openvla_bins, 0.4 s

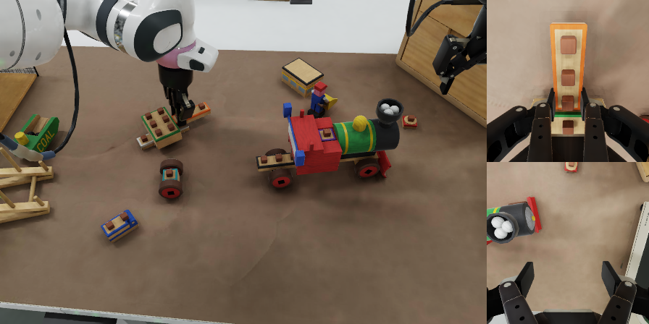R 384 -123 648, 5 61 79, 100 0 -6, 80. L -159 -109 931, -8 66 75, 50 68 -54, 31. Camera 703, -4 -61 -79

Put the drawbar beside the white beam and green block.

128 128 128 128 128 128 232 128 132 132 128 128 128 0
